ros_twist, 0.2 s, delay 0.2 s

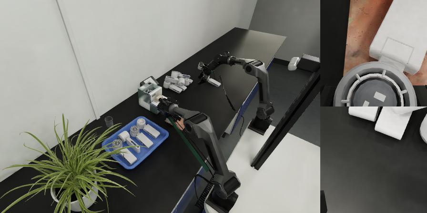R 497 -372 122, 49 23 -84, 47 -88 3, 69. L 468 41 46, 11 -51 -85, -99 -8 -8, 55. Camera 0 741 842, 48 -60 -64, -78 -62 0

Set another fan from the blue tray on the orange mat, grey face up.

right_twist: {linear: {x: -0.006, y: 0.130, z: -0.003}, angular: {x: -0.01, y: -0.04, z: 0.30}}
right_gripper: {position: 0.070}
left_twist: {linear: {x: -0.019, y: 0.040, z: 0.054}, angular: {x: -0.01, y: 0.02, z: -0.01}}
left_gripper: {position: 0.075}
